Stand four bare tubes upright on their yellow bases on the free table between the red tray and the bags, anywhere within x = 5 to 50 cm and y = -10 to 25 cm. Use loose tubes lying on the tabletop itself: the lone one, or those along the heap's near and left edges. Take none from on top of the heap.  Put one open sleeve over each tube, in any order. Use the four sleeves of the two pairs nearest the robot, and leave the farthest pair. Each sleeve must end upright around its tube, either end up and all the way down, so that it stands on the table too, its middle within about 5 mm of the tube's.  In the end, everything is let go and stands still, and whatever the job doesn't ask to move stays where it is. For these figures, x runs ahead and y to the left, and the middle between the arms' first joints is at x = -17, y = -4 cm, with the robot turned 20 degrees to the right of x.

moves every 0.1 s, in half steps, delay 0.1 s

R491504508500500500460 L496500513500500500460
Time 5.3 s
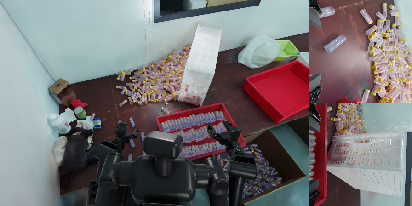C556 R594751384480526595598499521082e588768254 L456787392517559579598499479083e426775275

R481508515498498499460 L492500527500500500460
R463516527494494498460e539492517 L486500548500502500465
R453524534492490498466e552490529 L482502563500502500478e451494561
R456528531490490499483 L479500565502502501494e445486555
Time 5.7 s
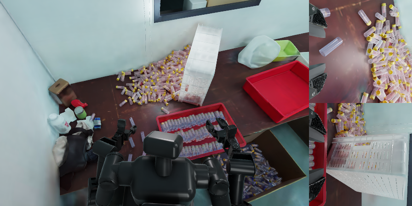C556 R589753389479528594597498523045e593768257 L454787398518559579598499479047e424776282

R455528533488490499493 L478504562
R452526538486486498500 L481508565
R447528539486484498500e551494575 L480506571502502501500
R469518527492490498500e537490544 L489502547e463480535
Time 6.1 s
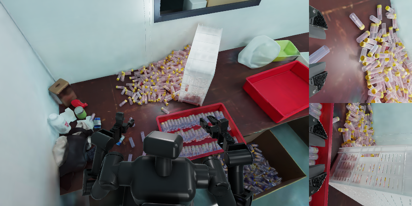C556 R580759395471537588595500531033e601768269 L449789412518559579598499478044e416774293

R470522525490490497500 L487502546500502500500e463478535
R460528532486488498500 L483508558500504500500
R450528538484486498500 L478506571
R468518526490492497500e529484552 L487504544
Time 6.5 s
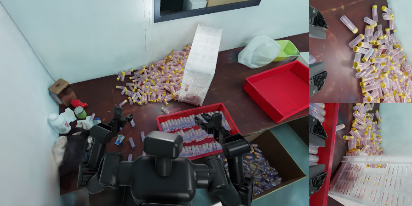C556 R572765401465545582592501538033e607767281 L446790423520558579597499476044e410770301

R468516526492490498500e532476549 L487504546500504500500
R463528533486488498500 L483506560
R452532538484486498500 L473504571
R468518526490490497500e521476552 L489502545
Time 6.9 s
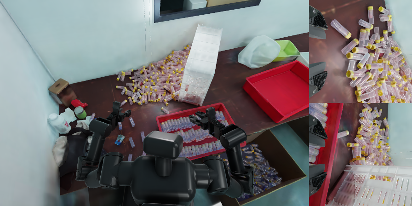C556 R564769407460552575589503545033e612764294 L442792434521558579597499475044e407767309

R468520526490490497500e524470548 L487502546502502501500
R463528535487488496500 L483506560500504500500
R452530538484486498500 L476506570
R468520524490490499500 L487500546
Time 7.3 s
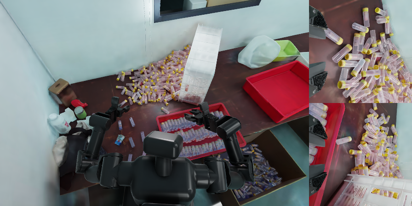C556 R557774414455559567585506552033e614759306 L439793445522558578596499473044e406764318

R468520524490490499500e512468547 L487502546502504501500
R460528532487488496500e507458564 L483506560
R457532540485488494500 L474506569
R468520524490490497500 L489500547
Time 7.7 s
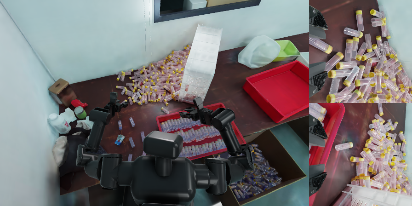C556 R549779419451565558581509558033e614753319 L435794456523558578596500472044e406760326

R466520524490490499500 L491502547500502500500
R462528533486488498500e484464562 L487506561500504500500
R450530536484486498500e477456574 L478504571
R474520526491492495500 L489500547
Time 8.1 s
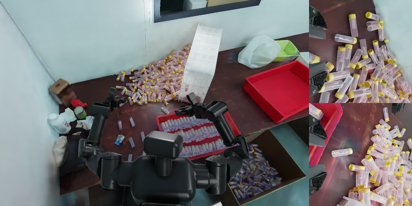C556 R541784425447570547576514564033e610748330 L431796467524558578596500470044e409755335

R469522527488490497500 L492504541502504501500
R457530533485488496500 L490510551
R452528536485488496500 L484510556
R473518521490492497500e476468539 L494502536
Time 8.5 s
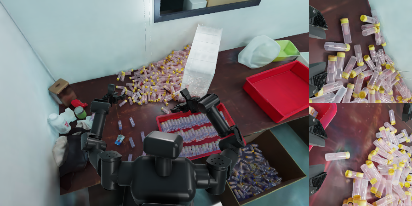C556 R531789432445576534570519569033e603741343 L428798478526557578595500469044e413750344

R486520519492494498500 L499500518
R489528518490492497500 L501504513
R482526513490492497500 L503504511500502500500
R488522513492494498500 L504504509
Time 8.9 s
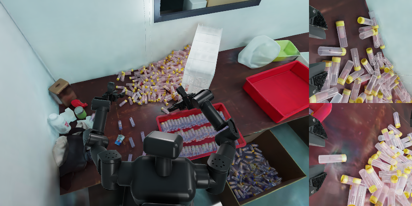C556 R528793435444578528566522571033e598737349 L427798481525557578595500469044e416748348

R491516510494496498500 L502502509
R493514509497496497500 L502502507
R495512505496496499500 L503500505
R497512503
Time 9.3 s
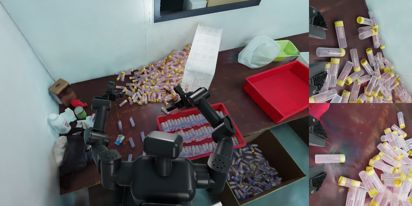C556 R526796437444580522564524573033e593734353 L427799482526557578595500468044e417747350

R499514504496498499500
R495514503496496499500
R497510503
R502506501
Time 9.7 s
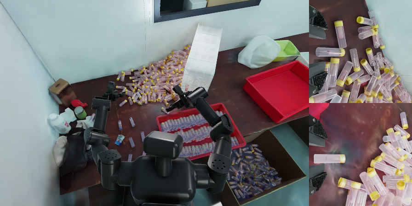C556 R525798437444581520563526574033e591733354 L427799482526557578595500468044e417747350

hold
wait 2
R495516503 L500514500500502500500
R493530504 L502530501
R494524500 L501526498
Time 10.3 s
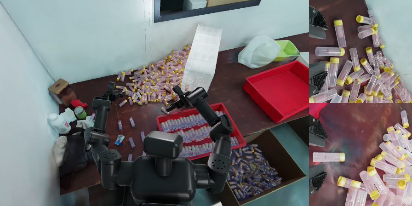C556 R525800438444581520563525574033e590733354 L427801483527557578595500467044e418747351

R496522501498498499500 L504520501498502499500
R493522504 L503520505
R493522502 L503524505
R495518503 L503518505
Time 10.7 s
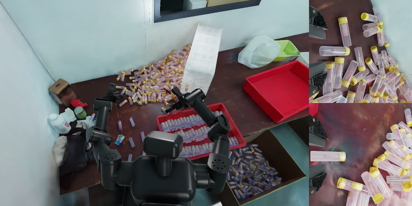C556 R524805438444581519562526574033e587735355 L428806483527558577594500466044e420746352

R498516501 L503514505
R496514501 L501510504
R498514501 L503508505500502500490
R496514499 L502506509500502500490
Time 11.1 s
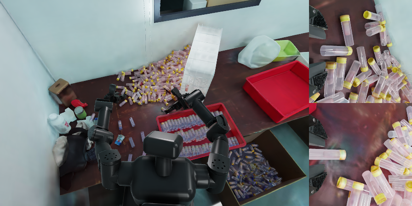C556 R523808439444581519562526574033e586735355 L429809484528558577594500466042e424744355

R498516499 L503506511500500500493
R498510499 L502502507
R498504499498500499477 L501500502500500500475
R498502499498500499477 L500500500500500500475
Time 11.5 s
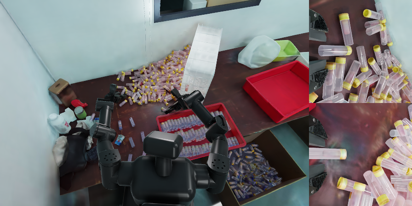C556 R523810439444581519562526574031e585736355 L429809485528558577594500466032e426742358

R498500499500500500482 L500500500500500500481
R500500500500502500490 L500500500500500500490
R500500500500502500491 L498500499500500500490
R502500501500500500491 L500500500500500500490
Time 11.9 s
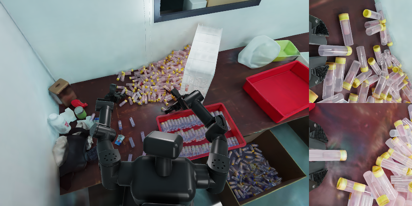C556 R522810439444581519562526574020e584736355 L429809486528558577594500466021e426742358

hold
hold
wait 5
R500490500 L497494495
R500478500502498499490 L495490488
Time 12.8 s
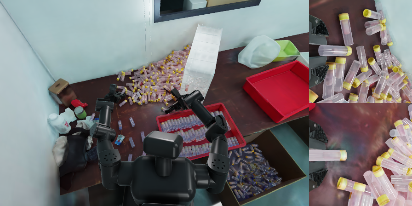C556 R523810439444581518562526574020e585736355 L429809485528558577594500465021e425742357

R498454501518494495490 L488472478500506508490
R495438503529488492490 L485456471496514515490
R490432497532484490490 L488436476495520524490
R490432497534484489490 L490430476496524530490
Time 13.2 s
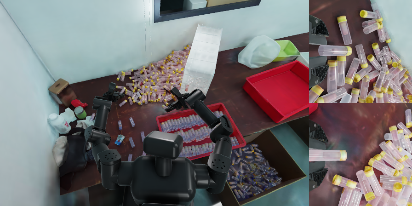C556 R524800440448581527559512580020e592735353 L428802481529562573591506459021e417744352

R493448496535486487490 L493446473496526530490
R493464496533486487490 L490468468494526529490
R490484493533464480490 L490490464493526531490
R491498493535446473490 L491490466493524531490
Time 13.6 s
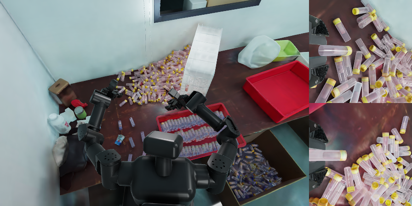C556 R524791441452577541549485586020e600734349 L426793475528570565579522442021e410740350

R496504491542430462490 L492494462493524531490
R496506491548420456490 L492492464493526531490
R496508491550418456490e521480491 L490494464493526531490
R498508491548418456490e514484496 L492492464494526529490
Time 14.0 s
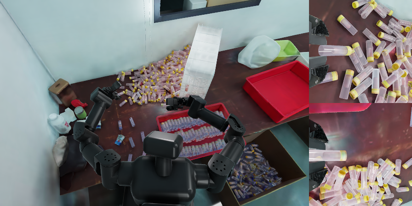C556 R523790441452577542492448585020e606727348 L425792467522579557560534428021e404735348

R504508493548420456490 L492494462494526529490
R502502499550418456490 L490494464493526531490
R504502501543430460490 L490494464493526531490
R502502501537442467490 L492492464494526529490
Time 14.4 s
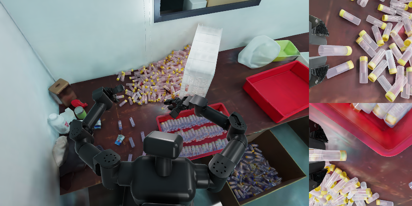C556 R523791440452577542432437538020e607723348 L423791460514586549537541417021e400731346

R484498498532464476490 L490492464494524529490
R469500493530482482490 L490492464494524529490
R440498479527486485490e494522498 L493494467494524527490
R427500471523488486490e484528504 L492494469495522526490
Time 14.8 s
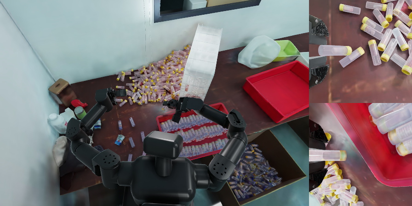C556 R520791440456575550415447505020e606720350 L422790452504590543512542410021e396728344

R430498476517490490490 L494496477496516520490
R431496478517492490490 L494496477497516518490
R431500478520492487490 L493494473494518521490
R429502471518490488490 L493494475494516519490
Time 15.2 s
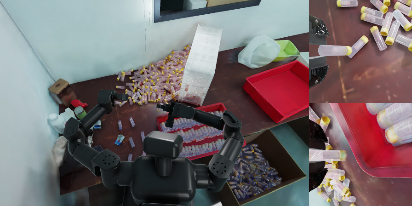C556 R508790437461571559410456493020e602724352 L421789447495592540493540408021e394725343

R432502474516492488490 L493494479497514518490
R430502476516494486490 L492496477496516520490
R421502471516492486490 L495496476494516519490
R450502479510494493490 L496498484497510512490
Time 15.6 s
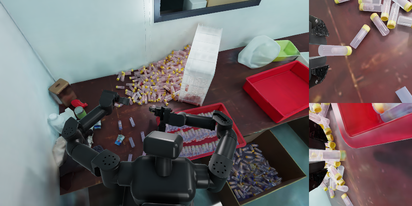C556 R494790433465566566407468483020e593727355 L419788442487592538477535409021e392723341

R451504482511496491490 L496496486499510512490
R442504483516496486490 L491496479497514518490
R419506471516492486490e432524514 L493496475494516519490
R458508486509496490490e459520505 L496496484497510512490
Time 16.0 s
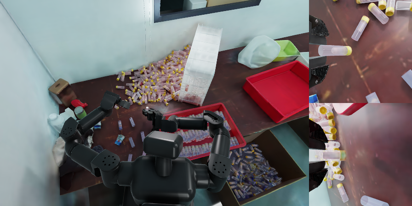C556 R482790429469561572405479477020e583729358 L419787439480591537465529411021e391722340

R470524487510496486490 L495494480496514515490
R474534497521496477490 L490494468495522526490
R473548486516494480490 L491500466494524529490
R493548494510498486490 L493506467492524529490
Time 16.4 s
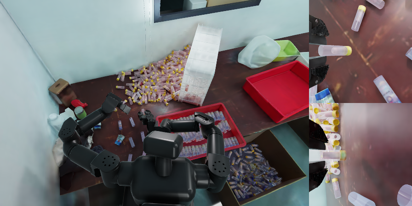C556 R476795427473556578404494472020e574733359 L417786434472588538450520415021e390721339

R502534501506500493490 L496518478492524527490
R499522498e497524489 L495528488495520524490
R497512497e503522490 L498526491496514515490
R497506497 L500524494495508509490
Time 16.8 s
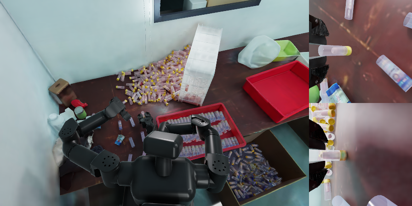C556 R476801427476554581404500471020e570736358 L416790430462584539435506424021e389721338

R499504498 L499520498498504506490
R499504498 L499520498499504504490
R499504498 L499518498499504504490
R499504498 L498516499
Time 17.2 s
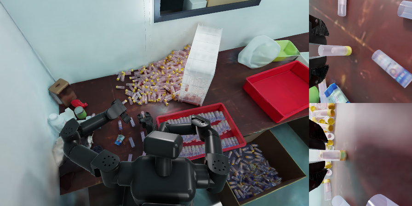C556 R476801427476554581404500471020e571737358 L416793430460583540432503426021e390722339

R499504498 L501510498
R499504496e504514493 L501510498
R499504496e504516493 L500512500
R499504496 L501512498
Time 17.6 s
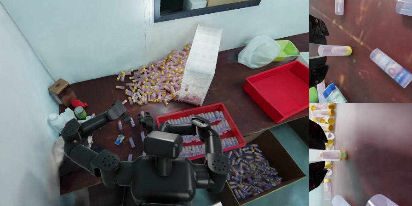C556 R475801427475554581404500471020e571738357 L416795430460582540432502427021e390723339

R499504498 L501506498
R499504498
R501504496
R501504496
R499504496
R499504498
R499504498
R501504496
R501504496498500499515 L500502500499500502514
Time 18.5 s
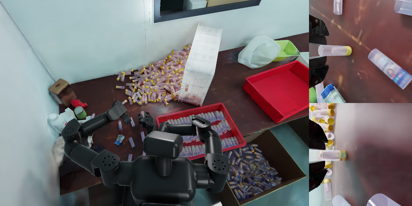C556 R475801427476554581404499471020e571739357 L416796430460582540432502427021e391723339

R499504496498500499515 L500502500499500502514
R499502498500500500512 L499500498499500502511
R499496502502500501505 L496496501500500500505
R499496502
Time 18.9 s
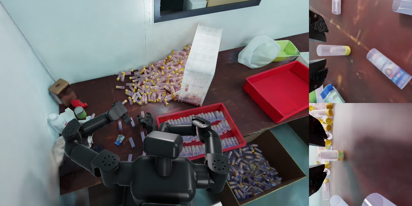C556 R476802427476555580404500471033e571739357 L417797429459582540432501427033e391724339

R498496501 L498496501
R498496501 L497496503
R498496501 L497496503
R498482499500498500512 L497482503500500500515
R498468499500498500512 L498468501500500500515
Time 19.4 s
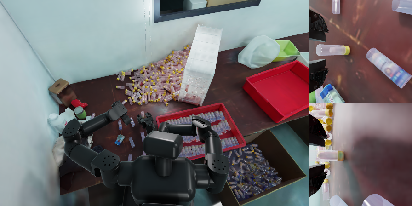C556 R476802427476555580404500471035e572739357 L417797429459583539431501427035e391723339

R508440502502496501510 L501446498493502494511
R515424500501492502500 L507436491486506490500
R536432498501490502500 L513448485485506487500
R550448492502488501500 L519474476481506486500
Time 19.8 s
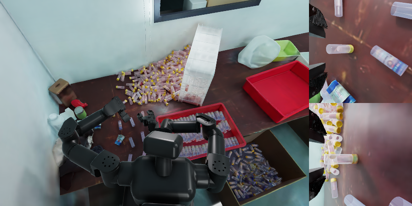C556 R479792426472555579406499467046e578733358 L418789427465587534429499430047e389720338

R553462490502490501500 L518490472481506486500
R553466488502488501500e573482479 L520494473485506487500
R560472488502488501500e577482472 L521500469484506489500
R565472490499490502500 L523504465482506489500
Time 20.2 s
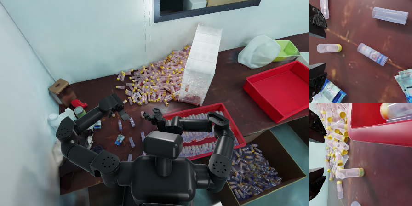C556 R491785424466555576408500460046e593728355 L424788420476594523425496434048e388718338

R540478491500494500500 L512500479488504492500
R541478493502494501500 L515502477488504492500
R553476488502490501500 L521504469484506489500
R571474491502490499500 L527506464482508489500
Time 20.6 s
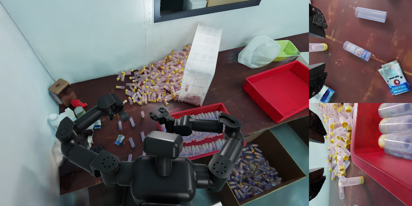C556 R501781422461555574411499454046e605723350 L428789414483598513422495438048e388718338

R542480491500492500500 L514502479490504493500e499488504
R542482491500494500500 L517502478488504492500e501486504
R553478488502490501500 L521502471484506489500
R569474491502492501500 L524506465482508489500
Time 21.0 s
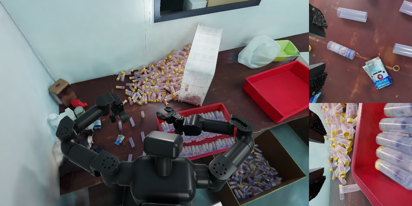C556 R513778421457555572414499449046e615718342 L433791407491600502419494442048e389717338

R544480492 L515504477488504492500
R542480491500492500500 L518506474488504492500
R553478488500488500500e541490445 L524506465482508489500
R570474495502492499500e540490439 L528508462481508486500
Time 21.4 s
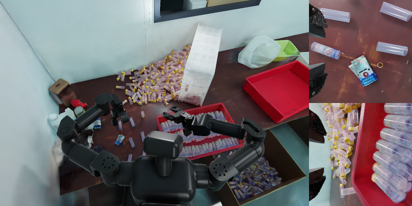C556 R524774418452555569417499444046e624714333 L438792401498600491416494446048e389717339

R548478493502494501500 L532510455477508485500
R537482496502496501500 L537514444471512483500
R520486497 L524510465482508489500
R506490500 L521508469484506489500e507496510
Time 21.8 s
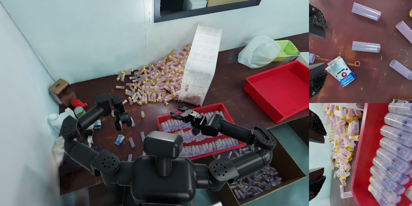C556 R534772417450555567420499441046e630713323 L445795391508596475412495453048e391719341

R496492499 L528506462481508486500e511496513
R498494501 L524508465482508489500
R498494501 L518508474486506492500
R498494501 L515508475486504492500
